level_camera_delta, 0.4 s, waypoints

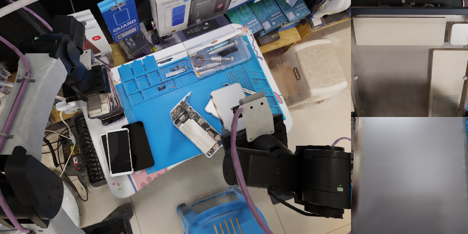R 146 533 63, -18 83 53, 94 -1 34, 76. L -225 660 173, 2 100 -6, 97 0 24, 63. Camera 745, 0 99 16, 100 0 0

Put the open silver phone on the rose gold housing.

R501500500500500500485 L500507504502499498486
